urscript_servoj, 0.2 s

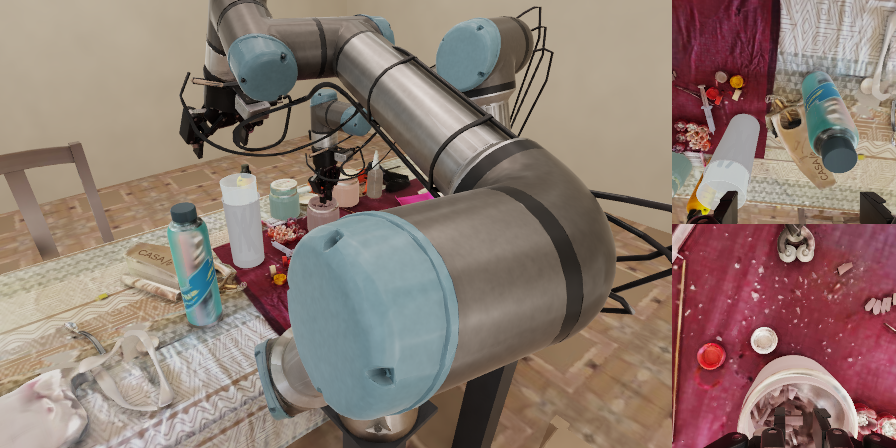R joints 93 -72 102 -119 -90 -10, 562 -90 118, -1 0 -100, -22 98 0, 24. L joints 73 -127 112 -103 -83 -17, 371 314 425, 47 -1 -88, -3 100 -2, 87. Camera -324 626 688, 66 -56 -50, -65 -76 0
servoj([1.6176, -1.2613, 1.7748, -2.0801, -1.5741, -0.1687]) # right
rq_move(186) # right
servoj([1.2799, -2.2087, 1.9499, -1.7900, -1.4405, -0.2906]) # left
rq_move(0) # left

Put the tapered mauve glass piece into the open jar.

servoj([1.6346, -1.3748, 1.8336, -2.0245, -1.5733, -0.0089]) # right
rq_move(187) # right
